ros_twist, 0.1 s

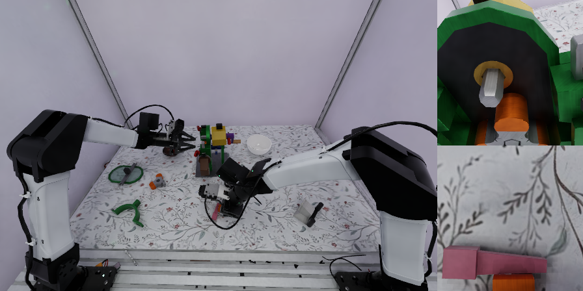R 222 -3 22, 9 39 -92, 99 -16 4, 53. L 438 128 153, 12 -96 -25, -97 -6 -23, 36. Camera -74 2 598, 74 3 -67, 2 -100 -2

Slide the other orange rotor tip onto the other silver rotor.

right_twist: {linear: {x: 0.000, y: 0.000, z: 0.000}, angular: {x: 0.00, y: 0.00, z: 0.00}}
right_gripper: {position: 0.054}
left_twist: {linear: {x: 0.000, y: 0.000, z: 0.000}, angular: {x: 0.00, y: 0.00, z: 0.00}}
left_gripper: {position: 0.035}
